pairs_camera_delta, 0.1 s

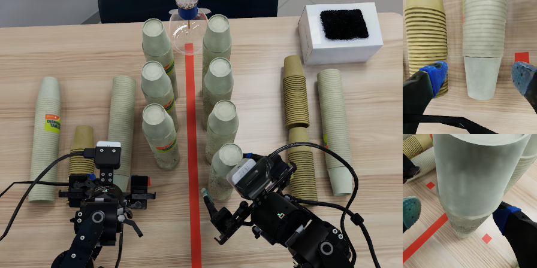R 36 68 645, -59 -42 69, 72 -66 21, 75. L -175 90 768, -13 -21 97, 99 4 14, 69. Camera 818, 0 -31 -95

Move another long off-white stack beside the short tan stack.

R: position x=+1 y=-1 z=-2 rotation rx=+0.3 ry=-0.1 rz=+0.2 grip=+3 | L: position x=+0 y=-11 z=+28 rotation rx=+0.4 ry=+0.4 rz=+0.5 grip=-1
